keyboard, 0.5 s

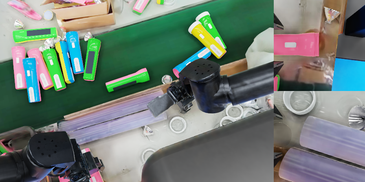R 145 901 242, 0 100 0, -55 0 84, 61. L -149 870 1, 8 99 -15, -90 1 -43, 59. Camera 916, 0 95 30, 100 0 0

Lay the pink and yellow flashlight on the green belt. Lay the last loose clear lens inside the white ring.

R> d1 f7 x5 L> f23 x5
